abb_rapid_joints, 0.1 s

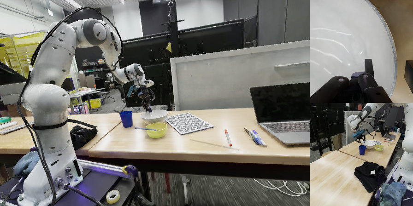R joints -17 27 10 -105 -29 109 52, 538 -168 72, -36 -34 -87, 61 62 -49, 38. Camera -380 -594 367, 90 37 -23, 35 -93 -12
MoveAbsJ [-17.0,26.8,9.9,-104.6,-28.9,109.1,51.9], vmax, fine, tool0;
g_MoveTo 38.1;

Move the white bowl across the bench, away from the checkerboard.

MoveAbsJ [-16.9,26.9,9.5,-105.4,-29.2,110.8,53.5], vmax, fine, tool0;
g_MoveTo 37.6;
